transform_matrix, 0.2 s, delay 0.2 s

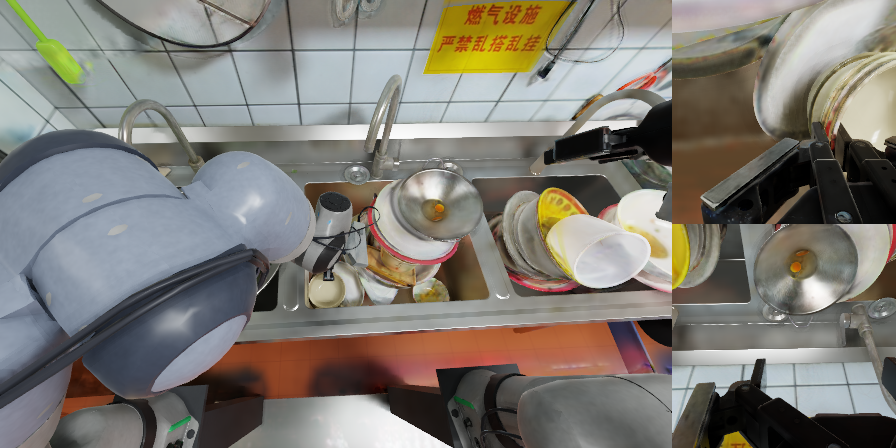R 353 -404 634, 51 2 -86, -1 100 1, 88. L 365 -16 123, -11 5 -99, -99 3 11, 11. Camera 74 -3 937, 50 -6 -87, -6 -100 3
right matrix: -0.858 -0.010 0.514 0.353 -0.002 1.000 0.017 -0.404 -0.514 0.013 -0.857 0.634; gripper: 0.088
left matrix: -0.037 -0.994 -0.107 0.365 -0.998 0.032 0.052 -0.016 -0.048 0.109 -0.993 0.123; gripper: 0.011

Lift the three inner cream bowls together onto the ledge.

left matrix: -0.038 -0.994 -0.103 0.358 -0.998 0.033 0.049 -0.012 -0.045 0.105 -0.993 0.181; gripper: 0.000
